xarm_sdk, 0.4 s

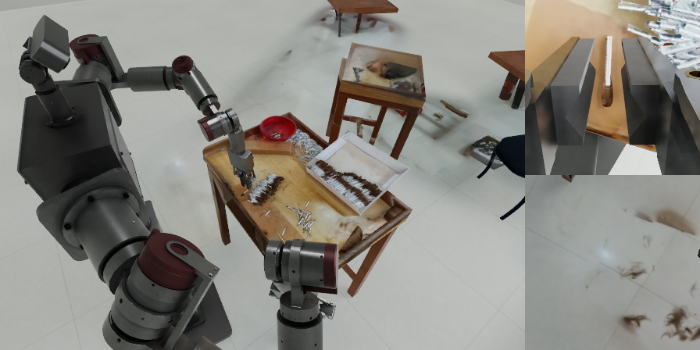R 312 -474 150, 28 -1 -96, 61 -77 19, 82. L 387 62 43, 12 6 -99, 46 -89 0, 14. Camera 96 -659 917, 31 61 -73, 89 -45 0
right.set_servo_cartesian([312.2, -473.8, 149.7, 169.0, -12.2, 40.9])
right.set_gripper_position(846)
left.set_servo_cartesian([387.4, 61.8, 43.1, 179.7, -7.9, 27.3])
left.set_gripper_position(141)

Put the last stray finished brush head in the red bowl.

right.set_servo_cartesian([312.2, -474.0, 149.8, 169.0, -12.2, 40.8])
left.set_servo_cartesian([383.5, 60.5, 21.9, 179.6, -7.9, 25.2])
left.set_gripper_position(151)
